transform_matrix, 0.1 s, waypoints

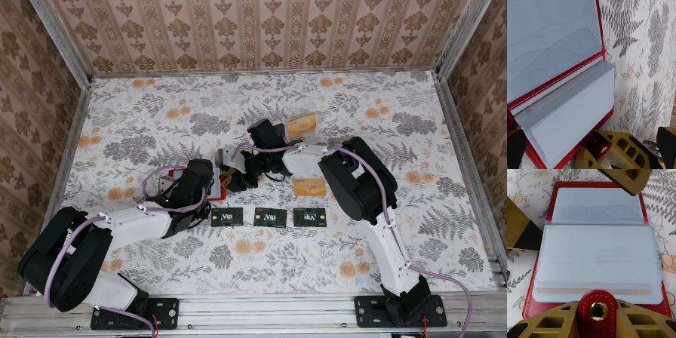R 345 105 20, -7 82 -56, 100 8 0, 20. L 315 162 51, 72 -6 -69, 68 -13 72, 93. Camera -162 -1 947, 50 3 -86, 0 -100 -3
right matrix: -0.040 0.997 -0.067 0.345 0.561 0.078 0.824 0.105 0.827 -0.005 -0.563 0.020; gripper: 0.020
left matrix: 0.134 0.679 0.722 0.315 0.989 -0.133 -0.059 0.162 0.056 0.722 -0.690 0.051; gripper: 0.093

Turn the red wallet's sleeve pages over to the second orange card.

right matrix: -0.040 0.996 -0.075 0.342 0.562 0.085 0.823 0.106 0.826 -0.009 -0.564 0.020; gripper: 0.011
left matrix: 0.139 0.658 0.740 0.320 0.990 -0.120 -0.079 0.160 0.036 0.743 -0.668 0.056; gripper: 0.094
